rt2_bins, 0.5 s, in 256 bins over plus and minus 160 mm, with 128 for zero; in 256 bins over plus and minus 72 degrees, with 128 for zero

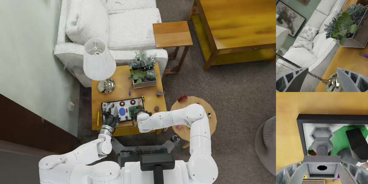R 442 19 86, 50 4 -86, -9 100 0, 44. L 449 202 229, 95 -25 -17, -28 -51 -81, 42. Camera 17 59 1433, 40 -2 -92, -7 -100 -1

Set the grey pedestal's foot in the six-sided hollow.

0 129 127 119 128 128 128 177 127 127 128 128 128 128 157
